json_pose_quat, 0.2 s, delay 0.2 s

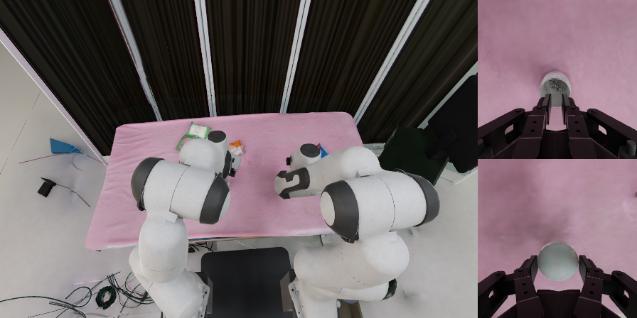R 393 -220 91, 3 0 -100, 0 -100 0, 51. L 470 104 76, 0 -1 -100, -94 33 -1, 15. Camera -115 37 1153, 54 -1 -84, -3 -100 -1
{"right": {"position": [0.393, -0.220, 0.091], "rotation": [0.000, -1.000, -0.001, -0.013], "gripper": 0.051}, "left": {"position": [0.470, 0.104, 0.076], "rotation": [0.000, 0.579, -0.816, 0.004], "gripper": 0.015}}

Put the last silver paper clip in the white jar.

{"right": {"position": [0.431, -0.067, 0.092], "rotation": [-0.001, -1.000, 0.009, 0.001], "gripper": 0.011}, "left": {"position": [0.434, 0.239, 0.103], "rotation": [0.000, 0.570, -0.822, 0.002], "gripper": 0.019}}
